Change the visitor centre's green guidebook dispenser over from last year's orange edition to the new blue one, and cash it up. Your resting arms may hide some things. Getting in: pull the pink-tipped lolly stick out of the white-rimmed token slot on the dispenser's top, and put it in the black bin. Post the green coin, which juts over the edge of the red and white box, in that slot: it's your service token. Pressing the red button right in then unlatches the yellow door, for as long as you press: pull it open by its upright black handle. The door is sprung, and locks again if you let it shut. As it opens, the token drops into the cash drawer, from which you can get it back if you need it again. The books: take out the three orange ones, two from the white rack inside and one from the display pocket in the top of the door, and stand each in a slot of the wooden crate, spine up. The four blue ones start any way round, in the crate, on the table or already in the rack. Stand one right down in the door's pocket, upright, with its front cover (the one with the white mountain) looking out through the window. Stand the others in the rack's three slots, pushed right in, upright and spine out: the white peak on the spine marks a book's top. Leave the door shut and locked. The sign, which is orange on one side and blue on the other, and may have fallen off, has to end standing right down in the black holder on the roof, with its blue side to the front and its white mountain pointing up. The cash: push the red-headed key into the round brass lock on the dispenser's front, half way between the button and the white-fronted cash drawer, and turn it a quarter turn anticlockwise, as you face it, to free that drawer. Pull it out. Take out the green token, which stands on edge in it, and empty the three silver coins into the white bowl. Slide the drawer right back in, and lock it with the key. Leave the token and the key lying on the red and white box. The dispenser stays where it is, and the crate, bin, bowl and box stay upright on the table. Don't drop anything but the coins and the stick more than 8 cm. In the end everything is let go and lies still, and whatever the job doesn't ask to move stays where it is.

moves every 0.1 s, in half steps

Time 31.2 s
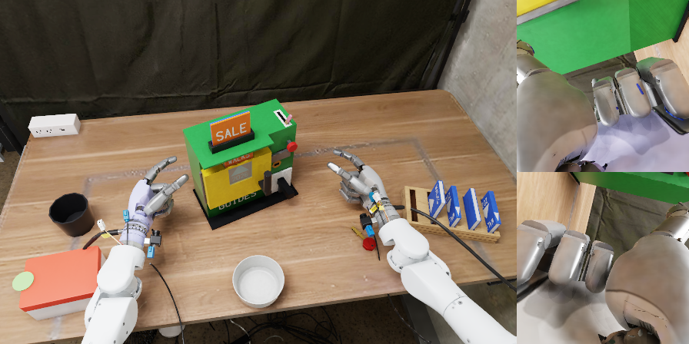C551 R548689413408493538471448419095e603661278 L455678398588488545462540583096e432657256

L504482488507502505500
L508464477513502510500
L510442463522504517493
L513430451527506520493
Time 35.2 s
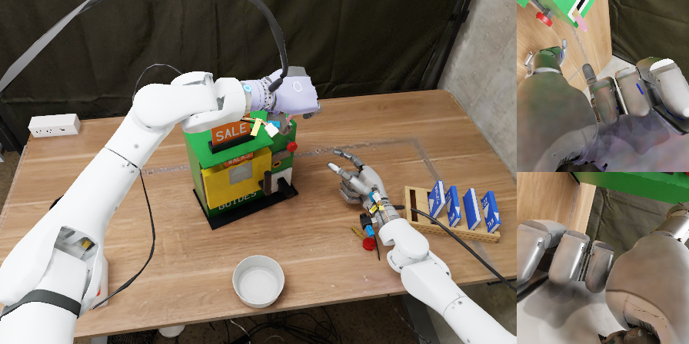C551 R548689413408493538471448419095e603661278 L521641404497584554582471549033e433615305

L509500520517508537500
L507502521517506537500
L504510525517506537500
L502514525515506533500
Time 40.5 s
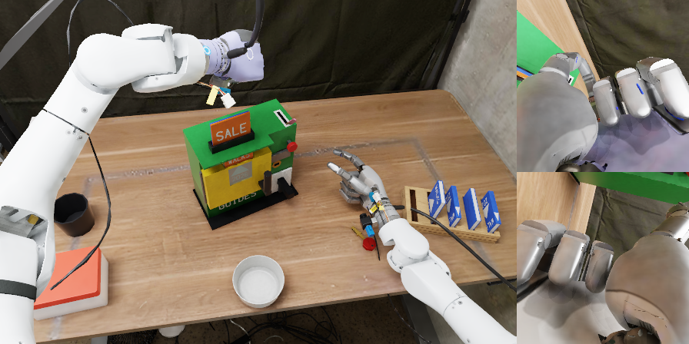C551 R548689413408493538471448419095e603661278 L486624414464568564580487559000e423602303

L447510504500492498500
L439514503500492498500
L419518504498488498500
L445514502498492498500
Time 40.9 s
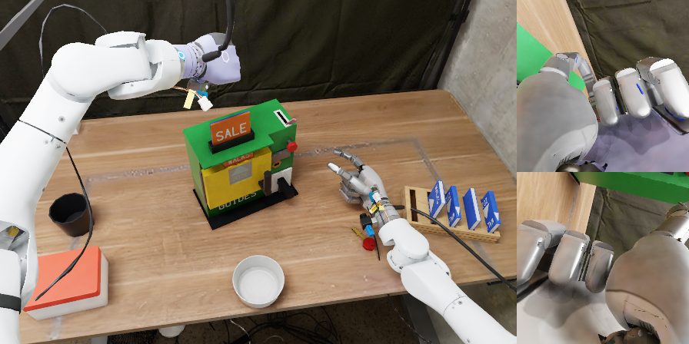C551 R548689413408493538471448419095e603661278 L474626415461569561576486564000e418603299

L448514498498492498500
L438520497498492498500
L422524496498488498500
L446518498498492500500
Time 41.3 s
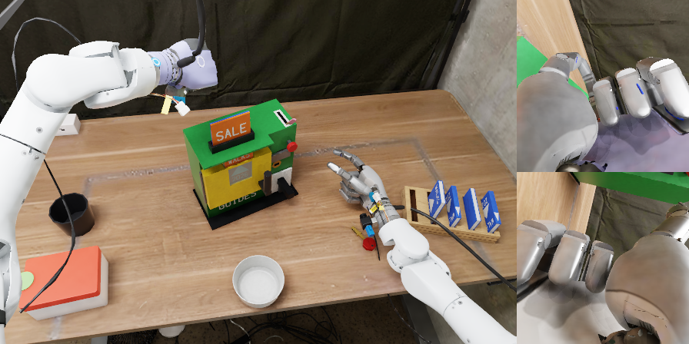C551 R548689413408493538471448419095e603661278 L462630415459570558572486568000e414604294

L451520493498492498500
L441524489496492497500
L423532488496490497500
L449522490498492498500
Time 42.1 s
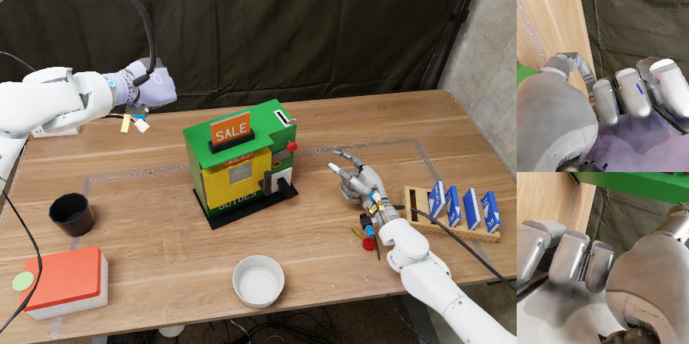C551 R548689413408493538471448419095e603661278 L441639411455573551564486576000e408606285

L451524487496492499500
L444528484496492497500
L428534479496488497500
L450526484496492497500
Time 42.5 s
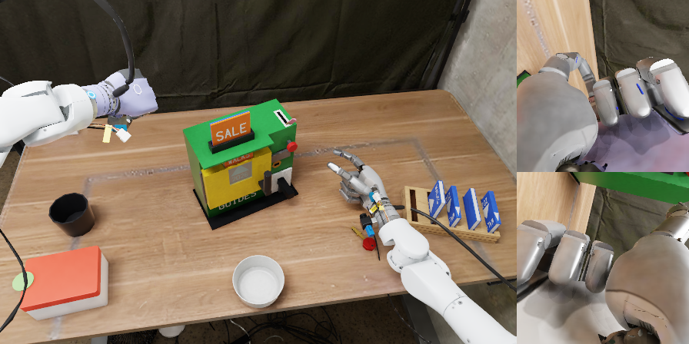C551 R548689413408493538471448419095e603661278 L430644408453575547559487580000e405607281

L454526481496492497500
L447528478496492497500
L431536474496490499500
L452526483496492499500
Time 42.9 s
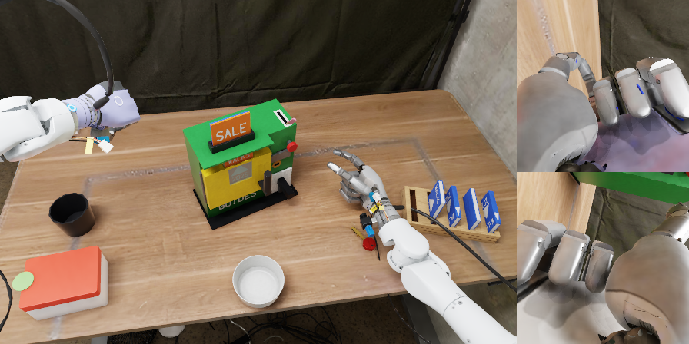C551 R548689413408493538471448419095e603661278 L421649404452576543555488583000e403607276

L452526481496492499500
L447528476496492497500
L432536470496488497500
L453526479496492499500
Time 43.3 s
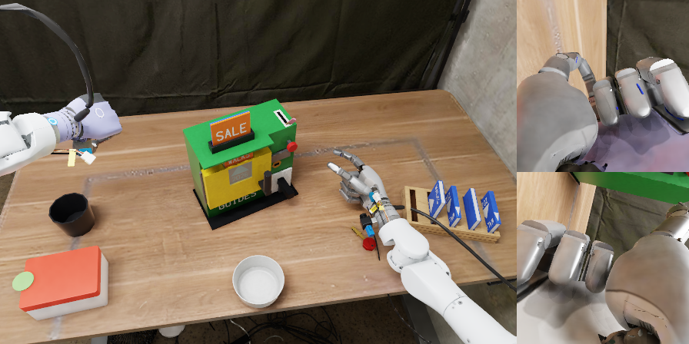C551 R548689413408493538471448419095e603661278 L411655400450578539550489586000e401607272

L457526477496492499500
L450528472496492497500
L434536466496488499500
L453524477496492499500
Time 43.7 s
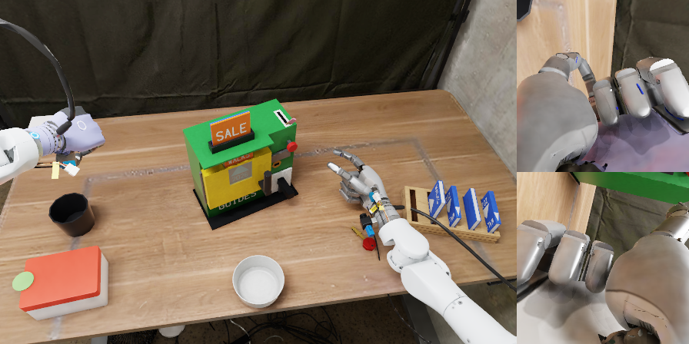C551 R548689413408493538471448419095e603661278 L401660396449579534545491589000e400607268

L461522478496494499500
L461522478498494498500
L457524475498492500500
L465520479498492500500
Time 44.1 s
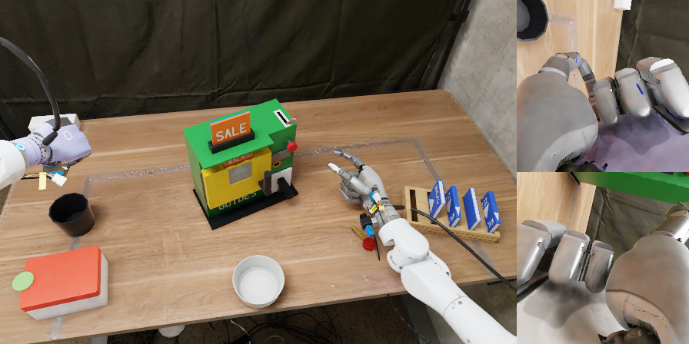C551 R548689413408493538471448419095e603661278 L394664392448580531541491591000e399607265

L474514484
L480512487498496500500e501512494
L479510489e503514496
L487510490
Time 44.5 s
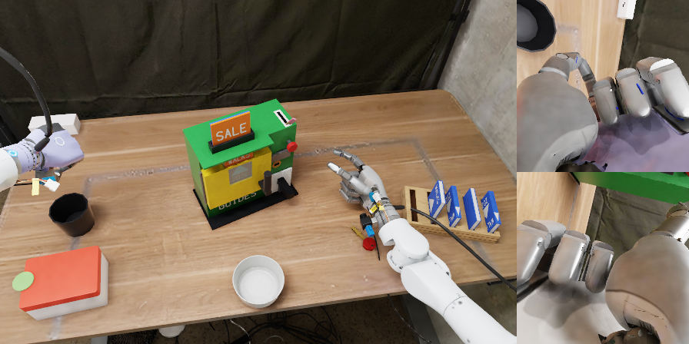C551 R548689413408493538471448419095e603661278 L390666390447580529539492592000e399609264

L489508490498498498500
L487508490
L485508490
L487506490498498500500
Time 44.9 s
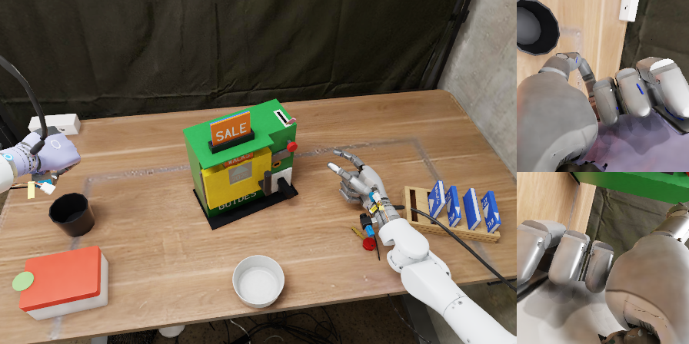C551 R548689413408493538471448419095e603661278 L388667389448581528538492592000e399609263

L491504493
L497502495
L499502496
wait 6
L517490507500504500514
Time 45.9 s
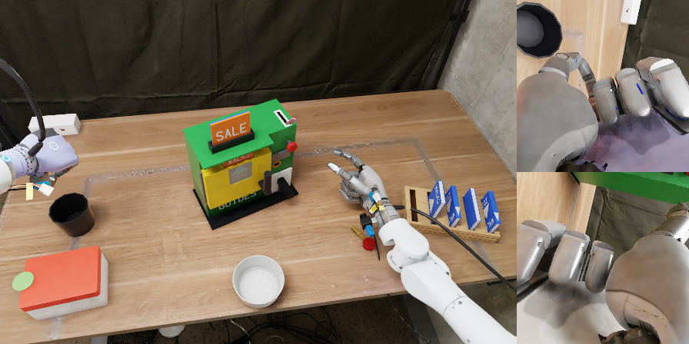C551 R548689413408493538471448419095e603661278 L387668388448581527537493593001e399609263

L536480514502506500506
L557468523504510501500
L567462526504512501500
L561464525504512501505
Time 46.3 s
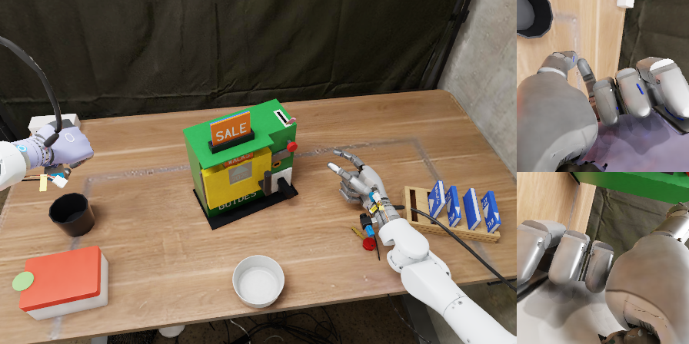C551 R548689413408493538471448419095e603661278 L398663391449580531543492590003e399609265

L561464525504512499507
L563464524504512501505
L569462524504512501500
L544474515502508498500e510510518
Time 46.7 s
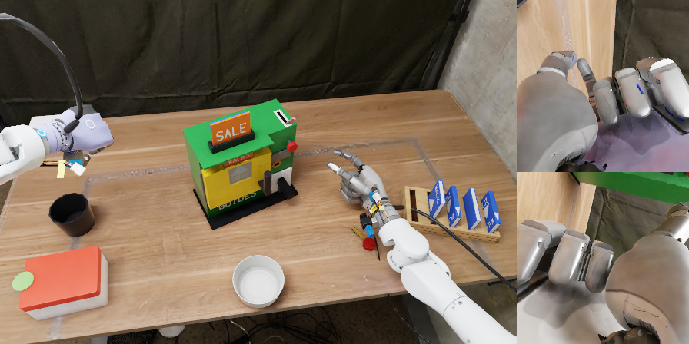C551 R548689413408493538471448419095e603661278 L409657395451579537550491586005e400609269

L544474515502508498500e510510518
L552470518504508501500
L568464520504512501500
L547474513504510501500
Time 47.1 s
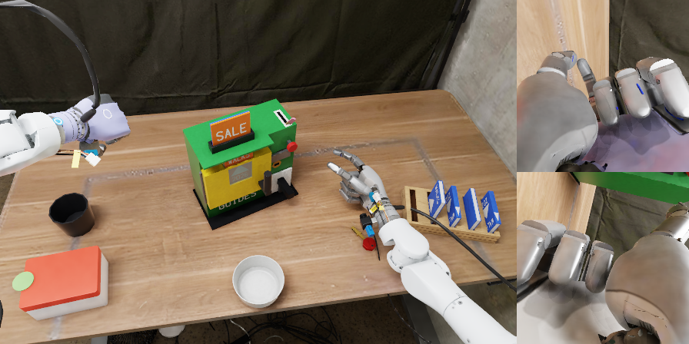C551 R548689413408493538471448419095e603661278 L419651398454579541555489583005e402610272

L545476513504508501507
L554474514502510502507
L572466517502512500500
L547476511502508500500
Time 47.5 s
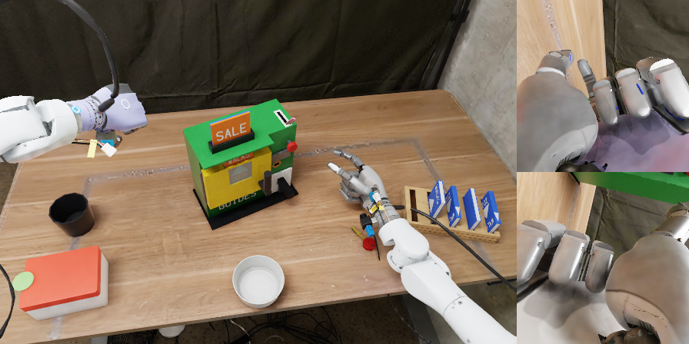C551 R548689413408493538471448419095e603661278 L429646400456578545560489579010e404610276

L547476511504508501500
L557474511504510501500
L573466513504514501500
L547478509502508500500
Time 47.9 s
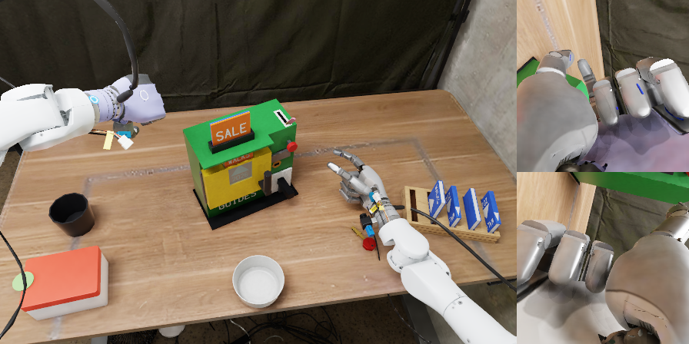C551 R548689413408493538471448419095e603661278 L439642402458577549565487575010e406610280

L547478509502508500507
L557476509504510503507
L575468511504512501500
L547480507502508500500
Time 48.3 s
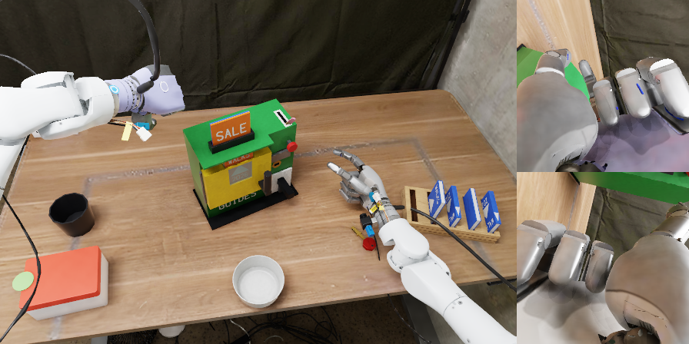C551 R548689413408493538471448419095e603661278 L448638403460575552568487572016e408609284

L548482505502508500500
L560478505504510503500
L578472506504514503500
L550482503502508500500
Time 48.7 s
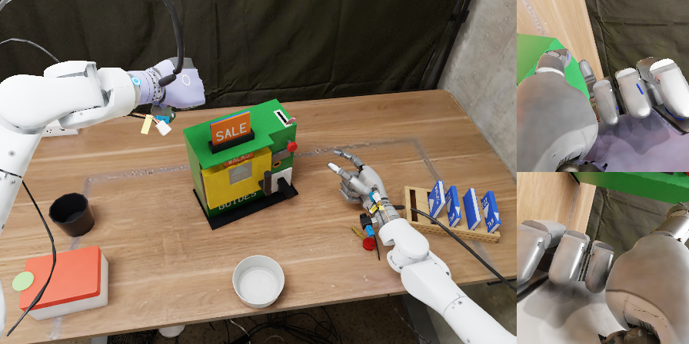C551 R548689413408493538471448419095e603661278 L460633404463574556573486566016e411609288

L548484505502508500507
L560482505504508503507
L578478504504512503500
L550484503502508500500
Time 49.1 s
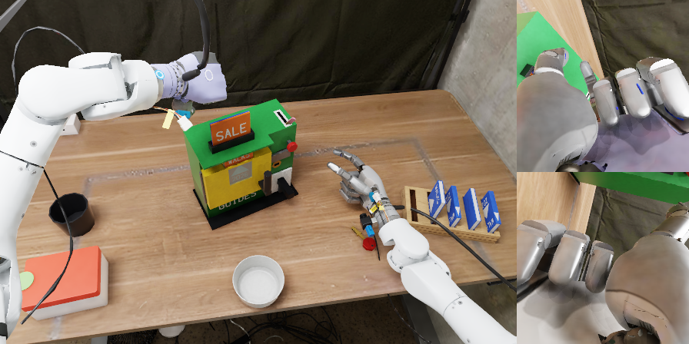C551 R548689413408493538471448419095e603661278 L471630405466573559577486562022e414609293

L550488501502508500500
L561490501502508502500
L581490500502512502500
L552492502502508500500
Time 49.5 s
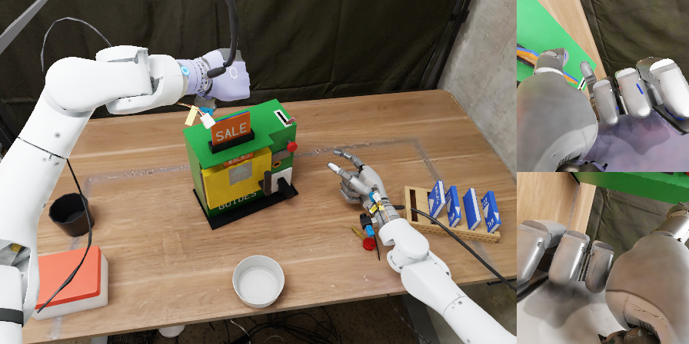C551 R548689413408493538471448419095e603661278 L482628405469572562581486557022e418608297

L550496501502508502506
L561502501501508504506
L583502498502510502500
L551502499502506500500
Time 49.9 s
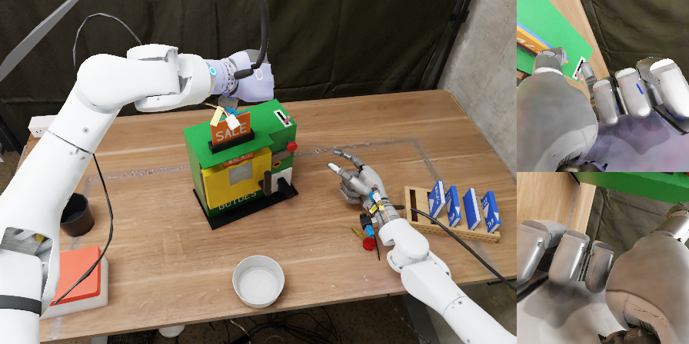C551 R548689413408493538471448419095e603661278 L493629405471571564584487553027e423609301

L549508499502506502500
L558514503501508504500
L579520498499510504500
L549512499500506502500
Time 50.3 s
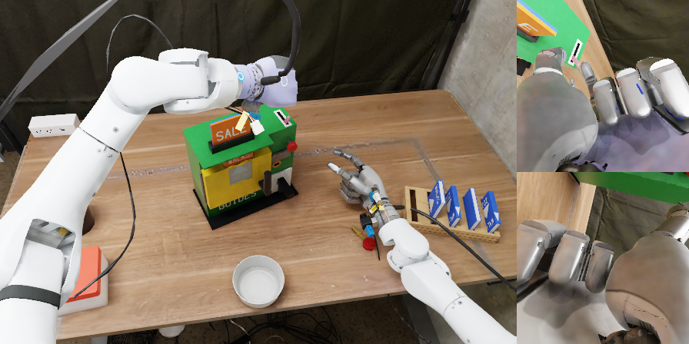C551 R548689413408493538471448419095e603661278 L504632404473570566587488548027e428610304

L546516501500506502500
L554524502499506504500
L573534497499508504500
L547520499
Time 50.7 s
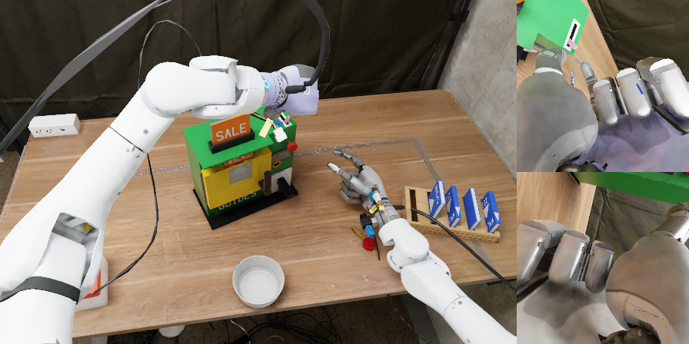C551 R548689413408493538471448419095e603661278 L514636404474570567589491545027e434611307

L538524504500504502500
L535530509500504502500
L540532504499506504500
L532526505
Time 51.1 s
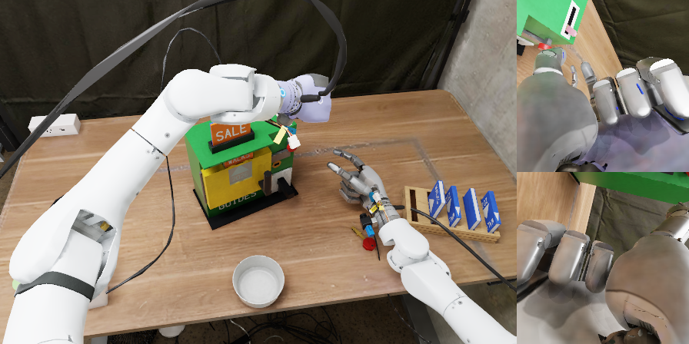C551 R548689413408493538471448419095e603661278 L521642405474569567590492543027e438612309

L526516504
L513514508
L504514511
L498516512
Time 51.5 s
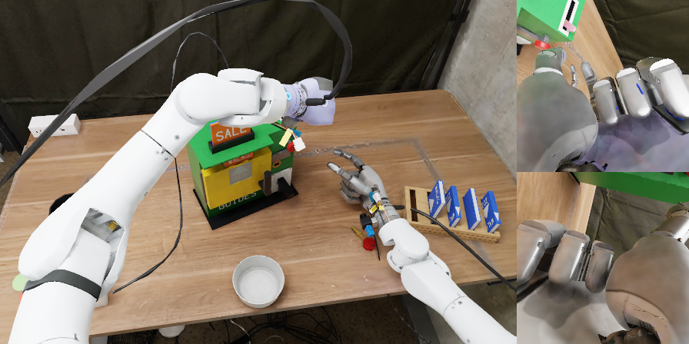C551 R548689413408493538471448419095e603661278 L522644407474569567590492542027e440612310

L500514510
L500512510
L500512510
L501510508
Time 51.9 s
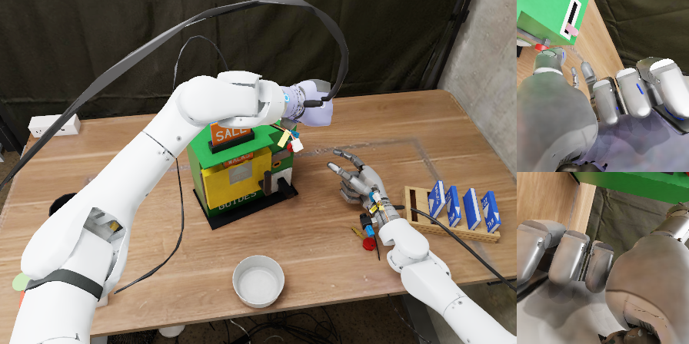C551 R548689413408493538471448419095e603661278 L522647409474569567590493542027e441612310

L503504507
L504500503
L504498501
L504498501
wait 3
L496508514
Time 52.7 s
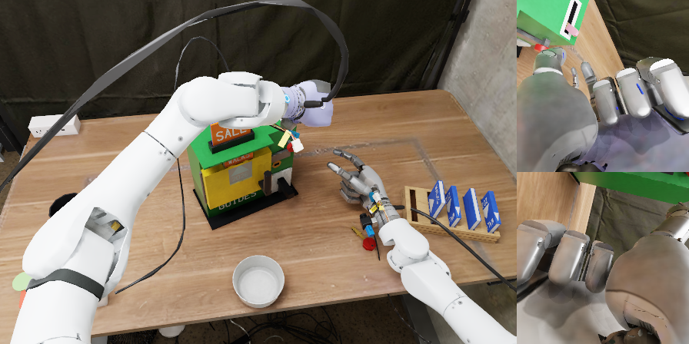C551 R548689413408493538471448419095e603661278 L522648409475569567590492542027e441612310

L490518527
L489514521
L491512517
L495512519
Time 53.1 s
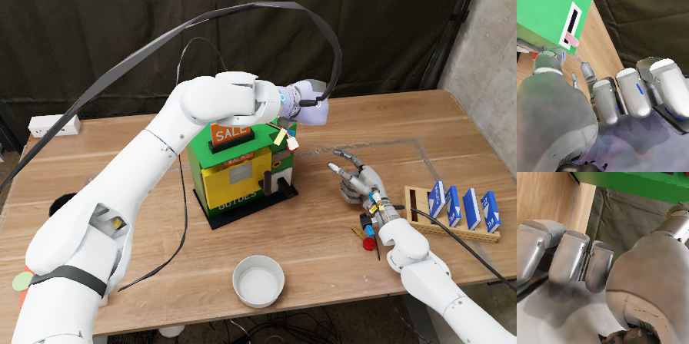C551 R548689413408493538471448419095e603661278 L521650414475569568590492542027e442611311

L491516521
L494510511
L495506509
L496506512
